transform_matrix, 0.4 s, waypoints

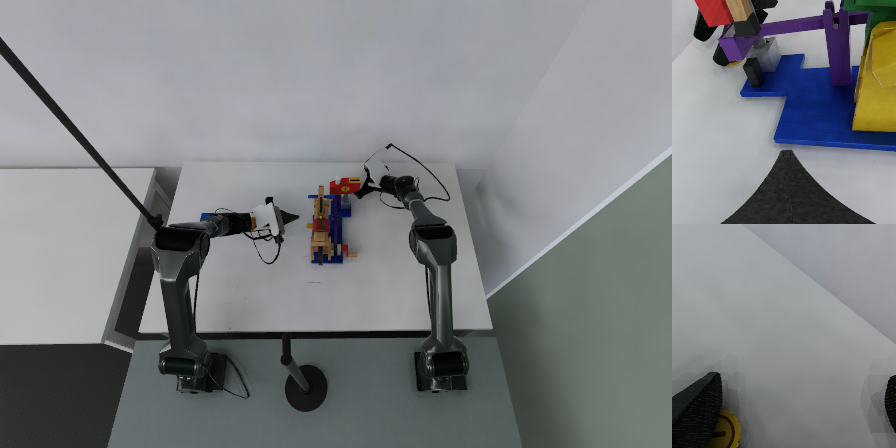R 615 -130 19, 59 58 -56, 74 -67 8, 92. L 433 82 53, 36 -84 -41, -93 -28 -24, 0. Camera -120 -36 980, 50 -1 -87, 0 -100 1
right matrix: 0.329 0.735 0.593 0.615 0.460 -0.673 0.579 -0.130 0.825 0.083 -0.560 0.019; gripper: 0.092
left matrix: -0.085 -0.930 0.358 0.433 -0.468 -0.280 -0.838 0.082 0.879 -0.239 -0.412 0.053; gripper: 0.000

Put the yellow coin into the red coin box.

right matrix: 0.333 0.752 0.569 0.600 0.458 -0.656 0.599 -0.144 0.824 0.062 -0.563 0.014; gripper: 0.093
